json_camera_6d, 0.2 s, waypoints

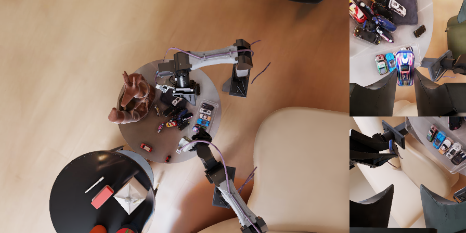R 87 -74 1067, 13 80 59, 15 -60 78, 47. L 120 73 1112, -34 -71 61, 41 -70 -59, 27. Camera 1290, -1 -4 -100
{"right": {"position": [0.087, -0.074, 1.067], "rotation": [-0.980, 0.009, 0.198, 0.153, -0.602, 0.784], "gripper": 0.047}, "left": {"position": [0.120, 0.073, 1.112], "rotation": [-0.847, -0.047, -0.529, 0.407, -0.698, -0.589], "gripper": 0.027}}

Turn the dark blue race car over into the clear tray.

{"right": {"position": [0.090, -0.084, 1.110], "rotation": [-0.983, 0.180, -0.034, -0.163, -0.775, 0.610], "gripper": 0.046}, "left": {"position": [0.121, 0.088, 1.146], "rotation": [-0.867, -0.189, -0.461, 0.363, -0.873, -0.325], "gripper": 0.000}}
